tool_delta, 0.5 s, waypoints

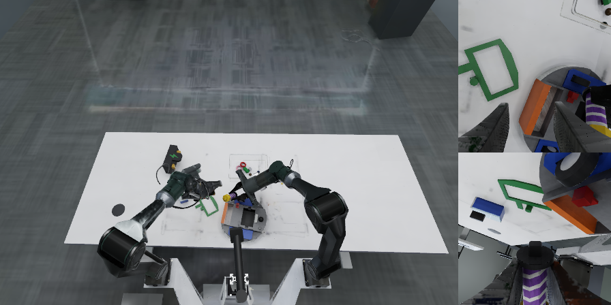R -1 933 378, -77 61 -18, 43 29 -86, 19. L -103 901 373, 29 94 20, 92 -33 21, 37. Camera 1059, -2 85 53, 100 2 0

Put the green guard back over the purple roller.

R485534490480515476481 L485445546528503477495
